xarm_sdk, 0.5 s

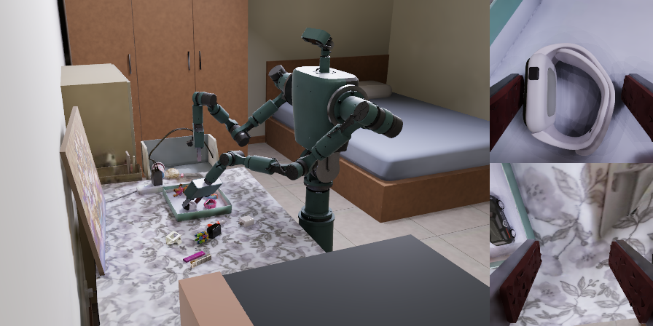R 420 -378 135, 0 -1 -100, -22 -98 1, 43. L 530 -120 26, 42 -44 -79, -85 -51 -17, 60. Camera 949 1675 872, -32 -88 -34, -94 35 0
right.set_servo_cartesian([420.0, -378.0, 134.8, 179.6, -0.2, -12.5])
right.set_gripper_position(422)
left.set_servo_cartesian([529.6, -120.1, 25.6, -167.8, -35.8, -66.3])
left.set_gripper_position(588)

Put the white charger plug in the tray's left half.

right.set_servo_cartesian([420.1, -378.0, 134.9, 179.6, -0.2, -12.4])
right.set_gripper_position(425)
left.set_servo_cartesian([523.6, -112.8, 53.5, -167.8, -35.8, -66.3])
left.set_gripper_position(582)
